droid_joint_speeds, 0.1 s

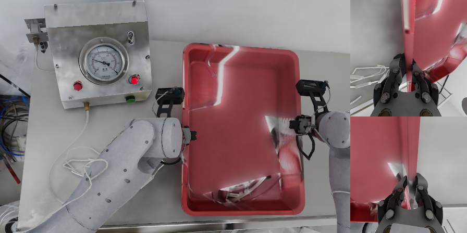R joints -48 -40 75 -79 -42 4 87, 497 -478 116, 32 -3 -95, -5 -100 2, 13. L joints 39 -104 -51 -67 51 40 -74, 468 -150 109, 21 -44 -87, -10 -90 43, 3. Camera 304 14 862, 27 -17 -95, -4 -99 17

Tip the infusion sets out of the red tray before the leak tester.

[0.37, -0.03, -0.69, 0.63, 0.21, -0.07, -0.23, 1.00, -0.28, -0.11, 0.06, 0.87, -0.53, -0.23, 0.29, 1.00]
